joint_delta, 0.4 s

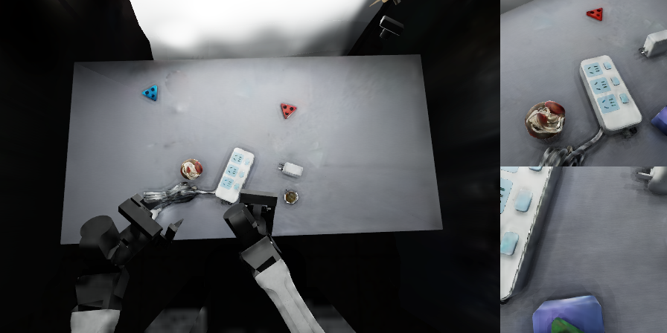R joints 33 122 95 -41 16 37, 401 -17 50, 46 -4 -89, -12 -99 -1, 45. L joints 5 94 74 -24 35 30, 428 203 168, 62 -53 -58, -64 -77 0, 74. Camera 437 -7 910, 15 0 -99, -1 -100 0

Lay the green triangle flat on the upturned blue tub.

R506506507494513513495 L500500500500500500499
